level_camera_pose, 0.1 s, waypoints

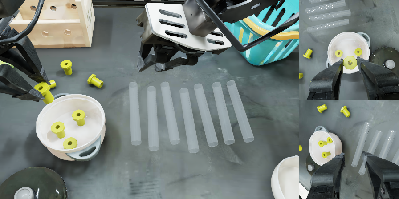R 7 295 305, -55 81 21, 81 45 38, 27. L -155 286 245, 59 81 -5, -9 0 -100, 20. Camera 426, 2 78 62, 100 -2 0
R502574326445581521581545538027 L461571311559581495491500400020

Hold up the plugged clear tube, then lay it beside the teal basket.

R498577326462585537592532521027 L461571311559581495491500400000
